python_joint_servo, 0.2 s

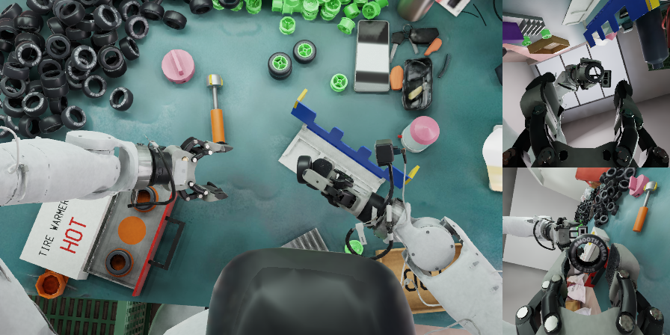R joints -82 -42 49 -100 13 -28 16, 358 -61 191, 47 88 -1, 34 -19 -92, 50. L joints 157 52 -111 -103 -139 -2 -37, 351 93 191, 11 -86 -51, 94 -7 33, 70. Camera 167 31 1299, 17 1 -99, 7 -100 0
right.servo_j([-1.424, -0.725, 0.858, -1.740, 0.218, -0.494, 0.280])
right.gripper.move(0.050)
left.servo_j([2.739, 0.909, -1.939, -1.797, -2.428, -0.033, -0.651])
left.gripper.move(0.070)

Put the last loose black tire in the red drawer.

right.servo_j([-1.394, -0.800, 0.839, -1.690, 0.234, -0.521, 0.292])
right.gripper.move(0.008)
left.servo_j([2.800, 0.923, -1.985, -1.737, -2.445, -0.033, -0.712])
left.gripper.move(0.072)
